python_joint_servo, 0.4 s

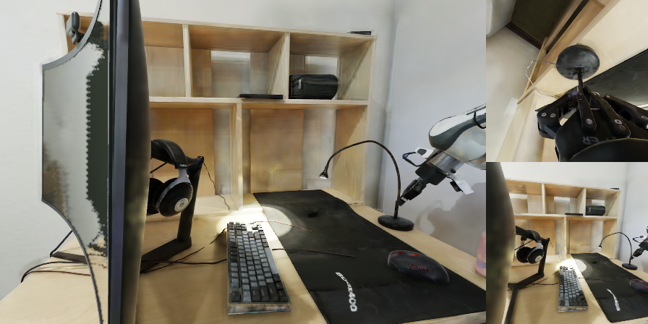R joints -72 63 52 -88 -20 140 -71, 682 -302 96, 39 36 -85, -67 74 1, 11. Camera 18 407 375, 97 -16 -16, -16 -99 0
arm.servo_j([-1.248, 1.107, 0.915, -1.531, -0.352, 2.445, -1.243])
arm.gripper.move(0.011)

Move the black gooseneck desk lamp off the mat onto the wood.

arm.servo_j([-1.249, 1.112, 0.914, -1.535, -0.355, 2.452, -1.243])
arm.gripper.move(0.048)
